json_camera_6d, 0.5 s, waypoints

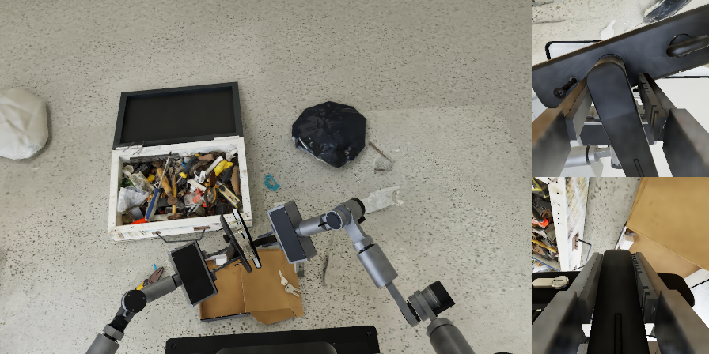R -7 190 1303, -58 28 77, 40 92 -4, 22. L -93 220 1270, 83 -34 45, -39 -92 2, 31. Camera 1428, -1 -46 -89
{"right": {"position": [-0.007, 0.190, 1.303], "rotation": [0.715, -0.282, 0.640, 0.397, 0.917, -0.038], "gripper": 0.022}, "left": {"position": [-0.093, 0.220, 1.270], "rotation": [-0.407, 0.193, 0.893, -0.390, -0.921, 0.021], "gripper": 0.031}}

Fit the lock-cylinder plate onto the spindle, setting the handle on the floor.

{"right": {"position": [-0.007, 0.188, 1.302], "rotation": [0.713, -0.279, 0.643, 0.395, 0.918, -0.038], "gripper": 0.000}, "left": {"position": [-0.098, 0.223, 1.262], "rotation": [-0.407, 0.194, 0.893, -0.388, -0.921, 0.023], "gripper": 0.030}}
